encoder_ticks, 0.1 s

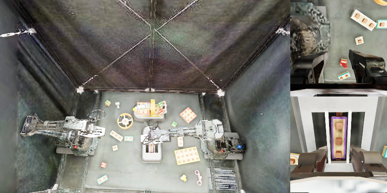R joints 0 23 2 0 63 89, -3 -17 69, -1 2 -100, -2 100 2, 39. L joints 1 -44 43 0 90 -90, -2 335 199, -1 0 -100, 0 -100 0, 41. Camera -219 19 1228, 44 2 -90, 3 -100 0
2045,2306,2068,2048,2767,3062,39,2064,1548,2538,2043,3075,1028,41

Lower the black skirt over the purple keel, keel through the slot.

2040,2317,2074,2048,2756,3067,0,2064,1548,2538,2043,3075,1028,42
